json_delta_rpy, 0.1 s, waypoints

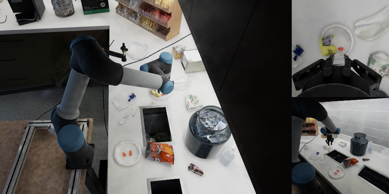R 488 410 68, 0 1 -100, 100 -4 0, 36. Camera 327 -510 1128, 4 64 -77, 100 -4 1

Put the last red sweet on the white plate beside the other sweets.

{"arm": {"position": {"x": 1.9, "y": 9.0, "z": -9.0}, "rotation": {"roll": 0.0, "pitch": 0.0, "yaw": 1.1}}}
